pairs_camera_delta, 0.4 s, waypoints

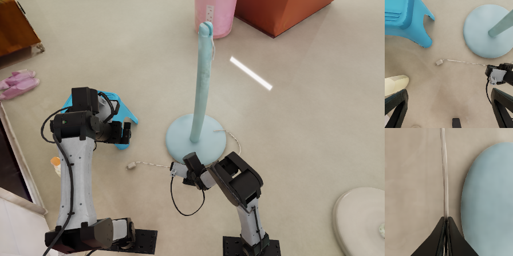R -34 206 1057, -38 5 92, 23 -96 15, 4. L -260 19 735, 4 11 99, 100 6 -4, 98. Camera 1056, 1 -56 -83

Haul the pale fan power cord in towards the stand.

R: position x=+16 y=+6 z=+16 rotation rx=+6.0 ry=+4.2 rz=-1.1 grip=-4 | L: position x=+0 y=+0 z=+0
